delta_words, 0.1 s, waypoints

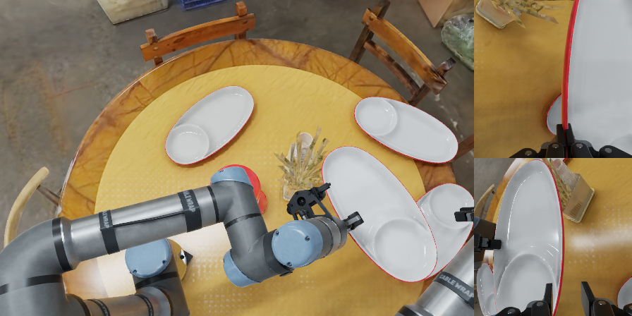R 493 910 216, -65 75 12, 72 57 39, 30. L 249 974 198, 50 83 26, 74 -56 38, 4. Camera 1316, 0 93 36, 100 0 0

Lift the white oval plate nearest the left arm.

R right 0 tipaway 0 close 1 L right 24 down 13 near 53 ccw 1 tipright 1 close 4
